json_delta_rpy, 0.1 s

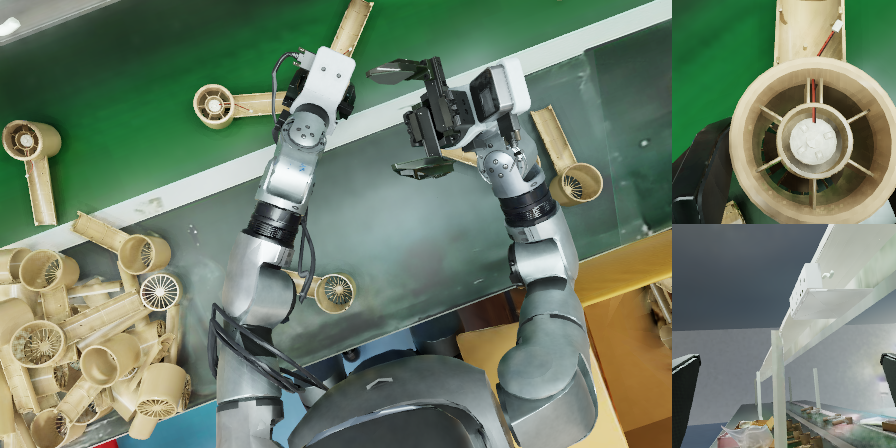R 292 -86 299, 10 74 66, 100 -7 -7, 80. L 425 -74 36, 61 -45 -66, -67 -73 -12, 58. Camera 222 -10 699, -1 0 -100, -33 -94 0

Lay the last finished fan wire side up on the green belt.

{"right": {"grip": 0.98}, "left": {"position": {"x": -0.1, "y": -0.8, "z": 0.6}, "rotation": {"roll": -0.1, "pitch": 0.1, "yaw": -0.1}, "grip": 0.50}}
